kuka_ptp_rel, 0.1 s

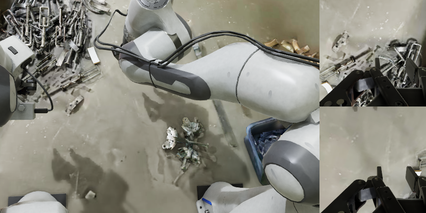R joints 19 15 15 -121 -4 137 14, 481 19 136, 0 4 -100, -35 94 3, 40. L joints 8 -34 -3 -162 -3 128 6, 335 337 202, 0 0 -100, 0 100 0, 44. Camera 111 122 1046, 21 -20 -96, -5 -98 20

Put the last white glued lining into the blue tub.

R: PTP_REL {A1 1.75, A2 4.48, A3 -0.33, A4 5.78, A5 -0.88, A6 -1.40, A7 0.83}
L: GRIP(43.1)
